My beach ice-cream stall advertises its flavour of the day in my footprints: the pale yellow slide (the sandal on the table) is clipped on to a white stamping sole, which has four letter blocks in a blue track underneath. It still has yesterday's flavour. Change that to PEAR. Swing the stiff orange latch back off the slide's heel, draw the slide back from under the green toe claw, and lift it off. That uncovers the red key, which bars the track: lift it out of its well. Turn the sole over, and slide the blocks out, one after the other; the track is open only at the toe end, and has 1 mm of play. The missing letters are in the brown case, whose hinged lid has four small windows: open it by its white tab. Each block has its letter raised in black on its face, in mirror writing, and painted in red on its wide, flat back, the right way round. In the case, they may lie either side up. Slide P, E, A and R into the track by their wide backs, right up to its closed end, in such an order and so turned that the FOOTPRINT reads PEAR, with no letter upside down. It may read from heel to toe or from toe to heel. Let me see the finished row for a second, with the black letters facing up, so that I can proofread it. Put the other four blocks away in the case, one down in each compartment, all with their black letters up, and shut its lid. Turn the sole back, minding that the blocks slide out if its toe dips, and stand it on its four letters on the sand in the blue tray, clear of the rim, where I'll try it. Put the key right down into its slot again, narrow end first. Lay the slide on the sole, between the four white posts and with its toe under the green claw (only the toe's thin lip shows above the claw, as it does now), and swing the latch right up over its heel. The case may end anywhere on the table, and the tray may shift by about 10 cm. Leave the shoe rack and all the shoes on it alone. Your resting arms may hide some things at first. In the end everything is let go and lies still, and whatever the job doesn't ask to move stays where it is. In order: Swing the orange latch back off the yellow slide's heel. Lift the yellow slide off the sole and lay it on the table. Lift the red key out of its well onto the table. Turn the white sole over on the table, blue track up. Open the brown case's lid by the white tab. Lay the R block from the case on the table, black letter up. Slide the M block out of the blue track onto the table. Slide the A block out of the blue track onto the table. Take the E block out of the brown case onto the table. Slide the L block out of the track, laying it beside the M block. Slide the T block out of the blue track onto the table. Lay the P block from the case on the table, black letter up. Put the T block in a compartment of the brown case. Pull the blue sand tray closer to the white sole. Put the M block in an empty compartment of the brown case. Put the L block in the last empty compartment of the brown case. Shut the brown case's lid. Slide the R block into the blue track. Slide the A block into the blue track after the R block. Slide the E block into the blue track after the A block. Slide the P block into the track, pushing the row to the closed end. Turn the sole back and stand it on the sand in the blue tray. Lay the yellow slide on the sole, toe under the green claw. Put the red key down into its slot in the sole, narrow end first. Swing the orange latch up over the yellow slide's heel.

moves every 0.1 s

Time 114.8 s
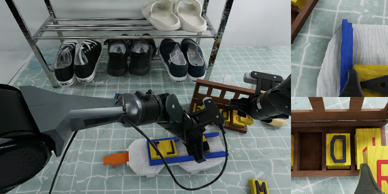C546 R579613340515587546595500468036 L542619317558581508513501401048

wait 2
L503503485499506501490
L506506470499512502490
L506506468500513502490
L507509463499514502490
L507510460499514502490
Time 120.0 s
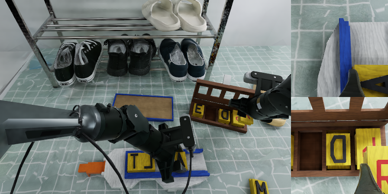C546 R579613340515587546595500468036 L524620306559580502500503400048

L473502515502494501490
L476502513502495500490
L478502512502496500490
L478502512502496501490
L480502511502497501490
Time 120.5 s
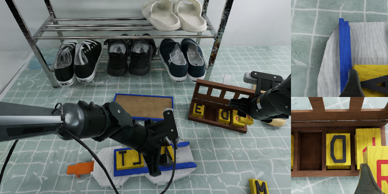C546 R579613340515587546595500468036 L517620310560580507508503400048

L484502509502498501490
L485502508
L486502507502499501490
L485502507
L485502507502498501490
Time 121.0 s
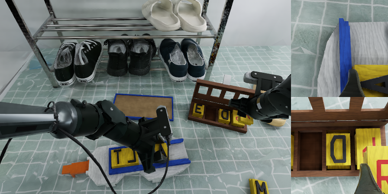C546 R579613340515587546595500468036 L514620312559580508510503401048

L485502507502498501490
L488502505
L490502504
L492501504
L493502504
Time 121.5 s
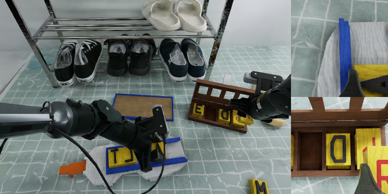C546 R579613340515587546595500468036 L512620313559580509512503401048

L493502504
L493502503
L494501503
L496501502
L498502502
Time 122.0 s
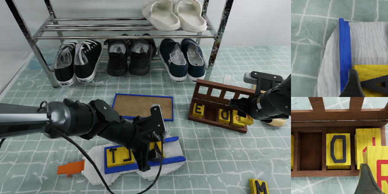C546 R579613340515587546595500468036 L510620313559580510512503401048

L499501501
hold
hold
L499501500501504501490
L500502500501506501490
L500501500501508501490
